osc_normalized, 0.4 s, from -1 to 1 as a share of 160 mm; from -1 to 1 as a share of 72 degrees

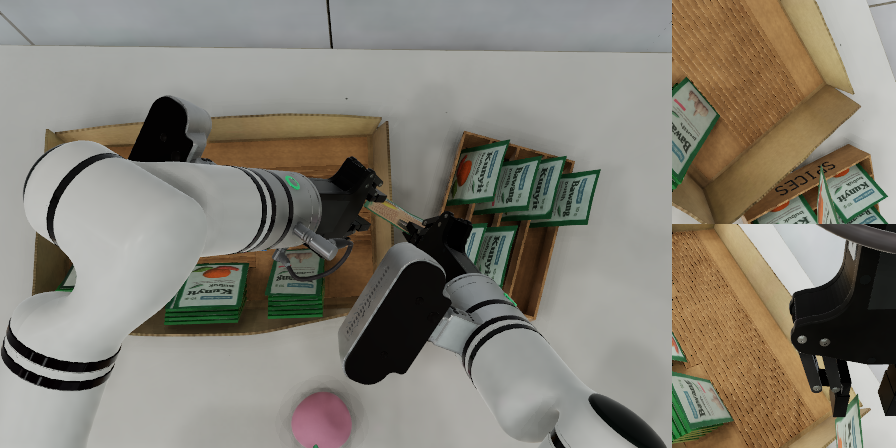R 442 -56 194, 57 23 -79, 77 -48 42, 2. L 459 -6 225, 22 -42 -88, 77 -48 42, 26. Camera 306 -3 863, 21 3 -98, 2 -100 -3

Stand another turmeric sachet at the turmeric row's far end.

[0.000, 0.000, 0.000, 0.000, 0.000, 0.000, 0.98, 0.036, -0.057, -0.123, -0.004, -0.003, 0.000, 0.69]
